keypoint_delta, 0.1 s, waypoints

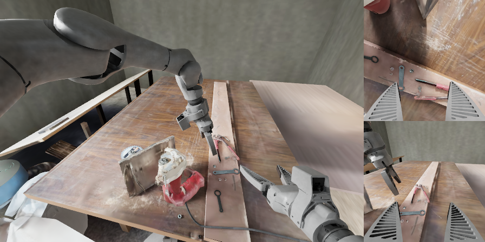R 271 414 337, -3 36 93, 100 3 2, 119. L 126 472 529, 31 95 4, -25 4 97, 119. Base. Camera 604, 0 54 84, 100 0 0

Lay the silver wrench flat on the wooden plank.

R500500500 L456478519476504502528493512 B500500499
